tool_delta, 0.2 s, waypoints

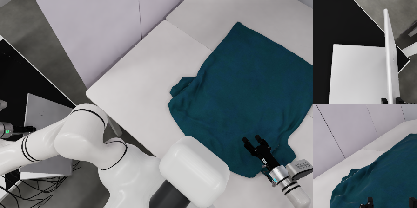R 371 925 241, -37 32 87, 89 40 23, 63. L -519 972 290, 13 95 27, 98 -17 12, 19. Camera 1048, 0 92 39, 100 0 0

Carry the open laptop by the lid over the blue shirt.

L504532491499500501481
